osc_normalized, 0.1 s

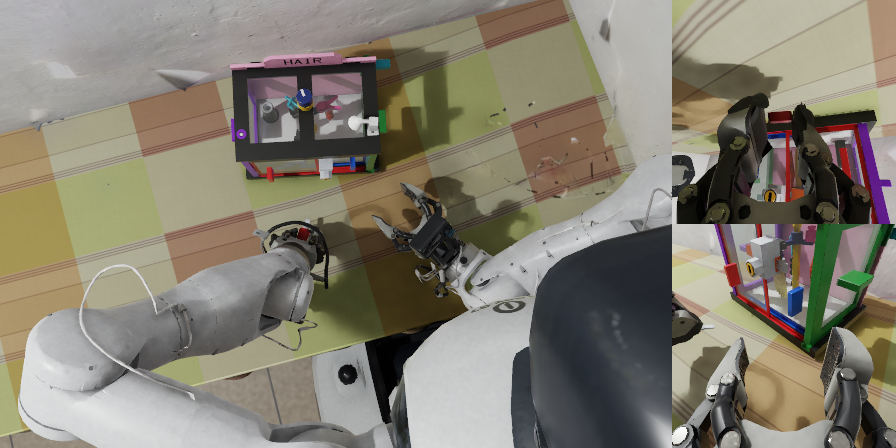R 315 55 92, 82 57 -3, 57 -82 0, 70. L 295 220 49, 32 -19 -93, 50 86 0, 20. Camera 209 171 1185, 8 -1 -100, -25 -97 -1

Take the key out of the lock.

[0.000, -0.005, -0.005, 0.001, 0.004, -0.004, -0.16, 0.005, -0.002, -0.027, 0.000, 0.000, 0.000, 1.00]
